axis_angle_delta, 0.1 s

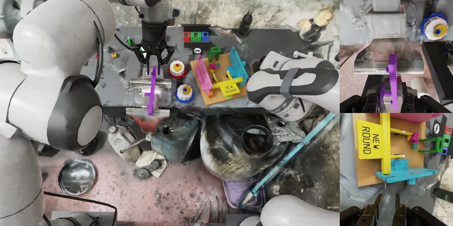R 579 -341 126, 53 13 -84, 81 23 54, 24. L 533 57 216, -49 3 -87, -5 -100 -1, 32. Camera 72 -2 922, 39 0 -92, 2 -100 1

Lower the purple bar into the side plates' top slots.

right gripper: 2.4
left position: -0.8 0.1 -1.4; rotation: -0.26 -0.94 0.23 1.3; gripper: 3.2
